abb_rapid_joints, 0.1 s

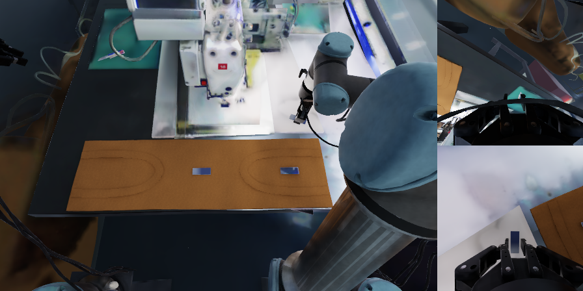R joints 77 -69 113 -134 -90 -78, 553 -291 27, 0 0 -100, -91 42 0, 33. L joints 115 -56 75 -115 -125 78, 671 599 188, 33 -47 -82, 82 58 0, 36. Camera 69 0 753, 46 -1 -89, -1 -100 1
T_ROB_R: MoveAbsJ [77.5,-69.2,112.6,-133.6,-90.0,-77.6], vmax, fine, tool0;
T_ROB_R: g_MoveTo 33.5;
T_ROB_L: MoveAbsJ [115.0,-56.4,74.7,-115.0,-124.6,77.9], vmax, fine, tool0;
T_ROB_L: g_MoveTo 35.7;

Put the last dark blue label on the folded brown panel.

T_ROB_R: MoveAbsJ [77.5,-69.0,112.7,-133.8,-90.1,-77.6], vmax, fine, tool0;
T_ROB_R: g_MoveTo 33.4;
T_ROB_L: g_MoveTo 36.1;
